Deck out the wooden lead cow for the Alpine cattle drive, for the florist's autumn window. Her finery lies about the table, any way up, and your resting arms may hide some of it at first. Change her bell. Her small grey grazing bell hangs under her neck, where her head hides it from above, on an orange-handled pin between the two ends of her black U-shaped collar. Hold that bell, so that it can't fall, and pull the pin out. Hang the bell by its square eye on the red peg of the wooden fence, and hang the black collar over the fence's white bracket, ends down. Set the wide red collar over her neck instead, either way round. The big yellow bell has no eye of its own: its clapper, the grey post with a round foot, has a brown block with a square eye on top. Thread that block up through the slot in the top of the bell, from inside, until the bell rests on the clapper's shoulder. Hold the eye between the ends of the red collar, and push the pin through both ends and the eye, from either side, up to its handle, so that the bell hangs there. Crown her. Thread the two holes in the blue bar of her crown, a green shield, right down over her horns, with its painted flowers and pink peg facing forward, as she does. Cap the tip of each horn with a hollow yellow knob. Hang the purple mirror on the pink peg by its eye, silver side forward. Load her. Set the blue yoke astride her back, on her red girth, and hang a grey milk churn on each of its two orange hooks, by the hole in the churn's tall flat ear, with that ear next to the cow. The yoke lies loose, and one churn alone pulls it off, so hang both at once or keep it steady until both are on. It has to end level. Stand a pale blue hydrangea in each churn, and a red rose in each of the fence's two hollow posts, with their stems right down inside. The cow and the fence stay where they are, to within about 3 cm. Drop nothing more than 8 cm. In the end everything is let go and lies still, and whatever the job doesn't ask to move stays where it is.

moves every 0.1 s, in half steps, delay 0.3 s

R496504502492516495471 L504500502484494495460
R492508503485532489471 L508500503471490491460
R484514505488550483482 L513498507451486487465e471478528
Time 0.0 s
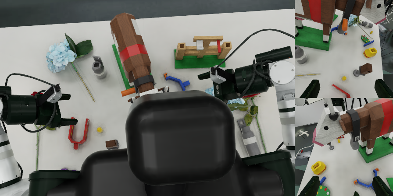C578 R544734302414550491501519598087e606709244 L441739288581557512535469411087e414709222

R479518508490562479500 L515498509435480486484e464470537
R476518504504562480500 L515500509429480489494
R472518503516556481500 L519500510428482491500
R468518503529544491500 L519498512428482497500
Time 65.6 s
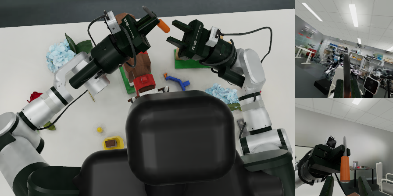C578 R516692336414456525530496595039e586716258 L507679339576456548535465413009e416698262

R488492501
R496498502
hold
hold
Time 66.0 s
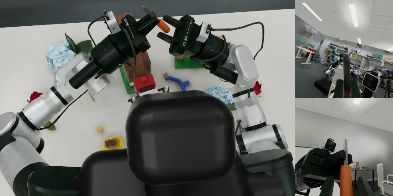C578 R511689338414456525530495595039e583716260 L507679339576457548535465413009e416698262

hold
R498498500500500500462
R498498500500500500462
R500498500500500500476
R500500500500500500483
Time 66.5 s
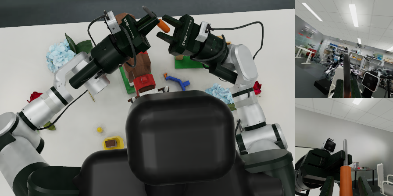C578 R511689338414456525530495595032e583716261 L507679339576457548535465413009e416698262

R500500500500500500483
R500498500500500500483
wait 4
L500500500500500500535
L500500500500500500535
L500500500500500500526
L500500500500500500507
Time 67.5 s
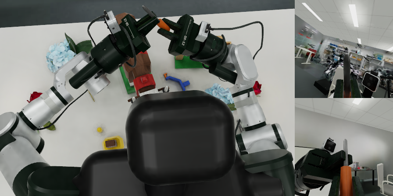C578 R510688338414456525530495595018e583716261 L507679339576456548535465413016e416698262

L494504497
L487506493
L473514484
L466520477
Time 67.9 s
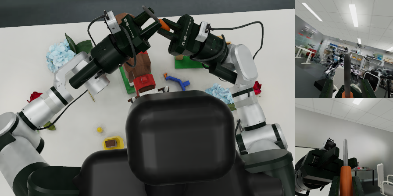C578 R510688338414456525530495595018e583716261 L507679339576456548535465413042e416698261

L449532467500500502500
L437542460500502504500
R512528499500498498490 L438570448502508520500
R524554500501498494490 L443590439505512537500
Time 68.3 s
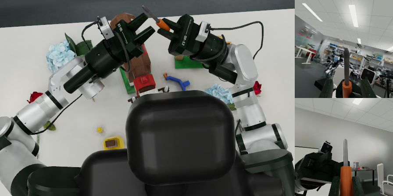C578 R510688338414456525530495595018e583716261 L501682335576456548535466413043e412697258

R536586497497494484490 L444598437504512543500
R543602488498488478490 L444596433502514540500
R548610482499484468490 L446594429503512536500
R546608476497480464490e553462531 L448594429503512534500
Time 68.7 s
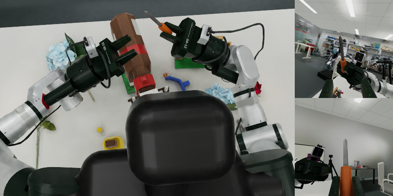C578 R513696337412459523528494596018e585715261 L490696324586469541534474410043e402690251

R545606472498476456490e557452537 L451594425503510530500
R543608466497472449490 L451592425503510528500
R541596466499470448490 L453594421502510526500
R539588465499470446490 L453592423502508526500
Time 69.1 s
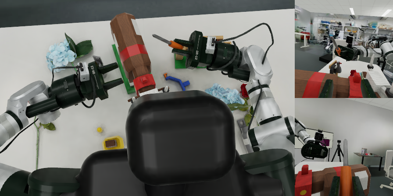C578 R523718333403481511513490599018e592710266 L480715310594491532531486406043e395682245

R533576467499470444490 L455592420500506522500
R531568467497468444490e522442542 L457590420500506520500
R517548471498472452490e516446542 L461592418500506518500
R504538474500476458490 L463592418501506516500
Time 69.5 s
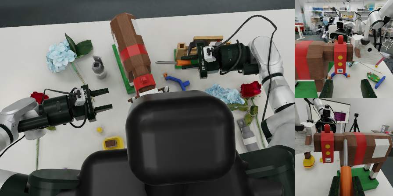C578 R531737326402519490489492599018e599701273 L471734294596508526526494404043e393680239

R490520479500486480490 L465592418499504512500
R485504491500494496490 L467592419499502510500
R492500495 L471590419499502508500
R494500497e505488507 L471590421499502506500
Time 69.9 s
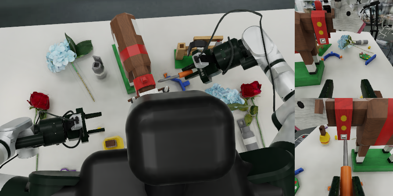C578 R533747320416548474470500595018e601692279 L463752278596520522522499403043e394684234

Re507486507 L481564446
L489538469
L495514489
L499504494
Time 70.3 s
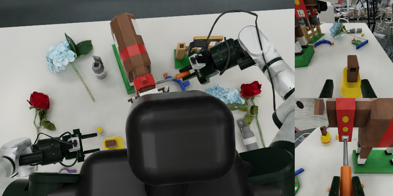C578 R532747319417548472468500595018e601691280 L457770262595525520520501402043e398693229

hold
hold
L512504501501500494500
L524510504503500488500
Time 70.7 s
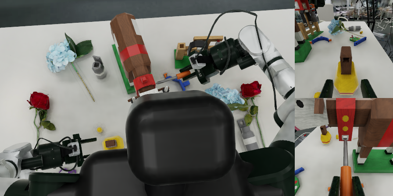C578 R532747319417549472468500595018e601691281 L456773260595525520521500402043e401696228

L539512510503500488500
L545512512503498490500
L541508512
L533506511
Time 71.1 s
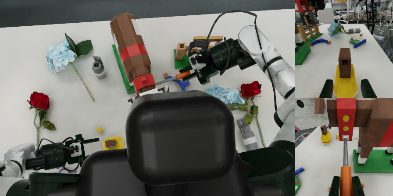C578 R532747319417549472468500595018e601691281 L460775260596520520521500402043e404700229

L519502508
L514500505
L504500502
hold
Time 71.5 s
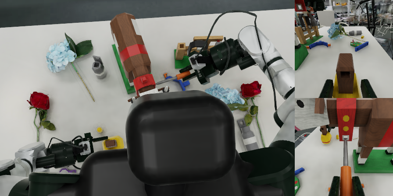C578 R532747319417549472468500595018e601691281 L467776262596517521522500402043e408704230

hold
hold
L502498502500500500460
L502498502500500500460
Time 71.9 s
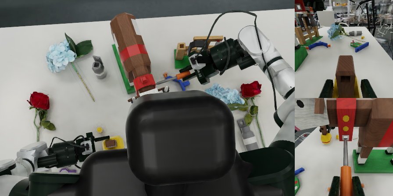C578 R532747319417549472468500595018e601691281 L468777262596517521522501402043e408704230

L500500500500500500472
L498500500500500500480
L498500500500500500479
L500500500500500500479
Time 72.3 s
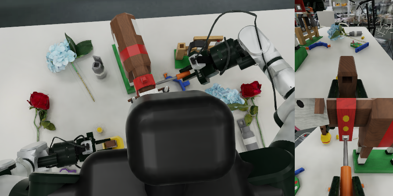C578 R532747319417549472468500595018e601691281 L468776262596517521522500402022e408704230

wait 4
L500492500
L500484500
L516472524
L532466547
L553468583502498498490
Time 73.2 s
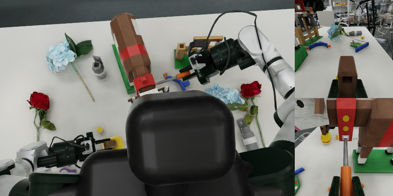C578 R532747319417549472468500595018e601691281 L468776262596517521521501402022e407704230

L565476602502496498490
L576476611502494498490
L576478609502494498490
L574478611502492498490
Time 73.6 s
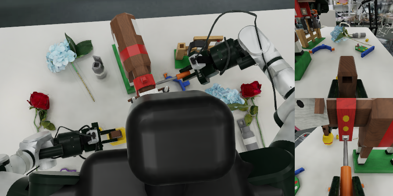C578 R532747319417549472468500595018e601691281 L475771273596518522522500403022e406701234

L574478613502490498490
L562472594502490498490
L551468575502492498490
L529470539
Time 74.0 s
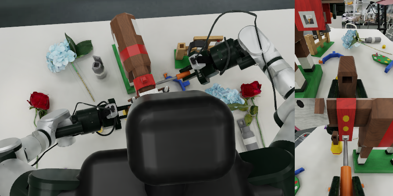C578 R532747319417549472468500595018e601691281 L489768295594518527528500404022e412704245

L515472515
L502486502
L500492502
L502494502
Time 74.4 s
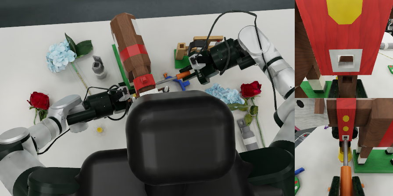C578 R532747319417549472468500595018e601691281 L498763307593518532532501405022e416705251

L502494502
L502494502
L502494502
L500496502
hold
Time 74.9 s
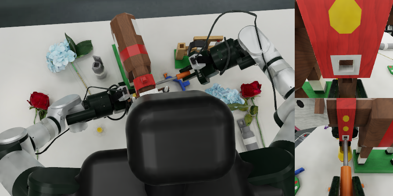C578 R532747319417549472468500595018e601691281 L497763307593518532532501405022e416704251

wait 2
L502496500
L502494500498502498490
L500488502
L498486502
L500478500
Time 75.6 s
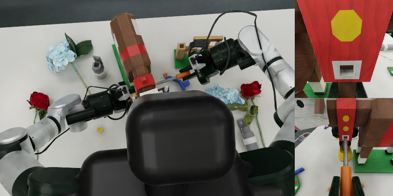C578 R532747319417549472468500595018e601691281 L498761308593517531532500405022e415704251

L500472500
L500472500
L500476500
L500486500
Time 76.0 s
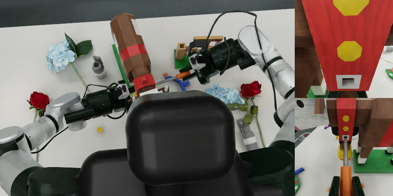C578 R532747319417549472468500595018e601691281 L498758308594517531531499405022e413702251

L500494502
hold
hold
hold
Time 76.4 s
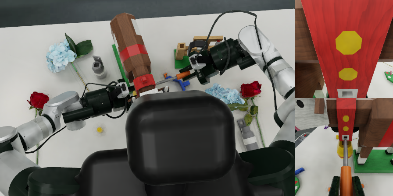C578 R532747319417549472468500595018e601691281 L498754308594517531531499405022e410700251

hold
hold
hold
hold
L500502500
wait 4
R500504498
R500508498500502500490
R498508498
R498504498
R494502497
R492500495
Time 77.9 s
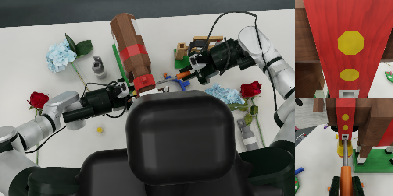C578 R532748319417549473469500595018e601691281 L498754308594517531531499405022e411700251

R488500495
R487502493
R485502493
R483502490e499492506
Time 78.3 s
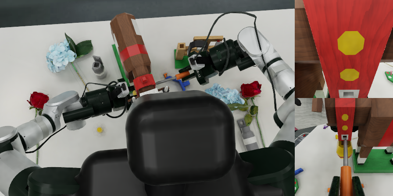C578 R531748319417549473469500595018e601691281 L498754308594517531531499405022e411700251

R483502490e499490508
R487500493
R483500492
R483500492
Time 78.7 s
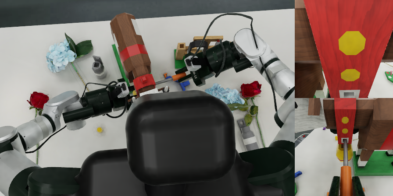C578 R528748318417548473470500595018e601691281 L498754308594517531531499405022e411700251

R481500492
R479500492
R479500490
R479500490
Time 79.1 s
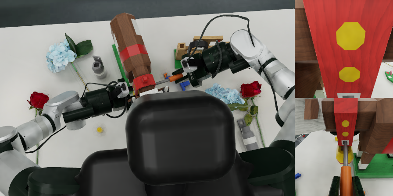C578 R525748317417549473469500595018e601690281 L498754308594517531531499405022e411700251

R481500490
R481500490
R481500492
R479500492
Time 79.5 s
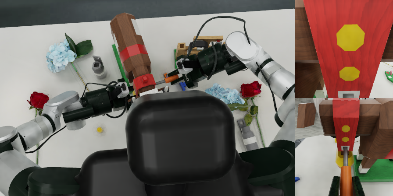C578 R521748316417549473469500595018e601690281 L498754308594517531531499405022e411700251

R479500492
R479500490
R479500490
R479500490
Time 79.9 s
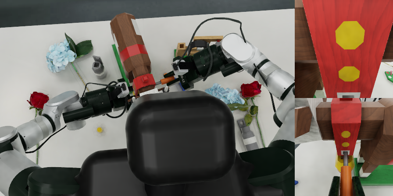C578 R518748315417549473469500595018e600691281 L498754308594517531531499405022e411700251

R481500492
R481500492
R481500492
R481498492
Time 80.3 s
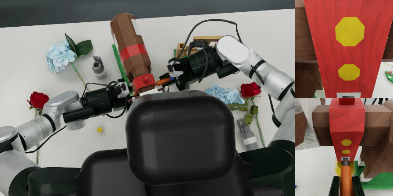C578 R514748314417549473470500595018e599691282 L498754308594517531531499405022e411700251

R500500500500500500490
hold
hold
hold
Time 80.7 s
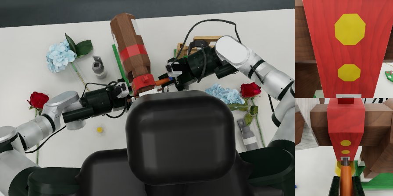C578 R514748313417550474470500595018e599691282 L498754308594517531531500405022e410700251

R504500500
R510500503
R520500506
R527500509
R529502509
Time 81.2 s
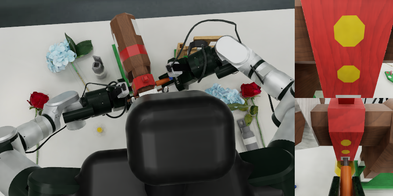C578 R514748314417550473469500595018e599691282 L498754308594517531531499405022e411700251

R527502509
R525502508
R527500509498500502490
R527500509
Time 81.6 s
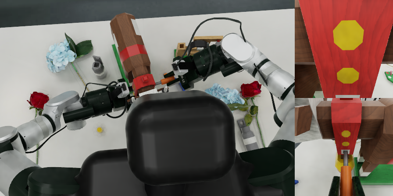C578 R519748315417549473469500595018e600691282 L498754308594517531531499405022e411700251

R527502511
R525502508
R527500509
R527500509
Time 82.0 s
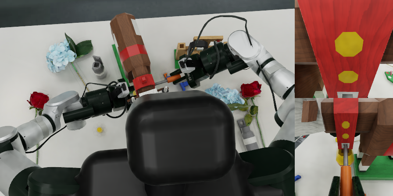C578 R524748317417548473469501595018e601690281 L498754308594517531531499405022e411700251

R527500511
R517500508
R510498505
R504498500e499490508
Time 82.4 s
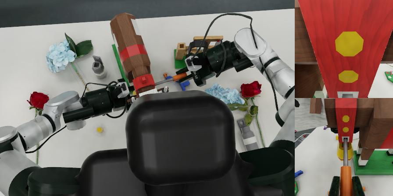C578 R530749318417548473469501595018e602690281 L498754308594517531531499405022e411700251

Re499490508
hold
hold
hold
